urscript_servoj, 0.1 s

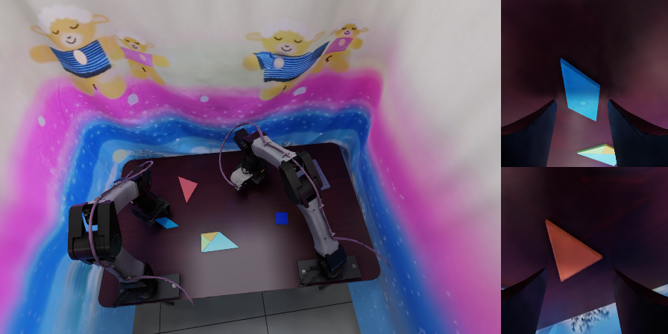R joints 29 133 108 -64 1 -105, 422 -118 27, 2 0 -100, 73 69 1, 65. L joints 0 96 52 -46 1 -51, 243 282 22, 0 -1 -100, 78 -62 0, 51. Camera -162 -41 1000, 53 -3 -85, -10 -100 -2
servoj([0.5037, 2.3257, 1.8901, -1.1161, 0.0135, -1.8242]) # right
rq_move(66) # right
servoj([-0.0004, 1.6686, 0.9109, -0.8115, 0.0092, -0.8945]) # left
rq_move(104) # left

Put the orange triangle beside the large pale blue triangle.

servoj([0.5032, 2.3301, 1.8790, -1.1115, 0.0041, -1.8261]) # right
rq_move(62) # right
rq_move(106) # left
